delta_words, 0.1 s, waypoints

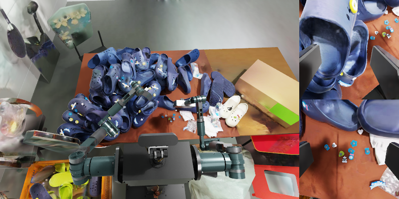R 230 1271 696, -20 92 33, 98 19 5, 80. L -41 1177 737, 24 94 24, 78 -4 -62, 57. Camera 1459, -1 86 52, 100 1 0

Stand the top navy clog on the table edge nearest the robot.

R right 2 up 2 away 1 tipaway 0 L right 12 down 56 away 10 tipleft 1 close 13
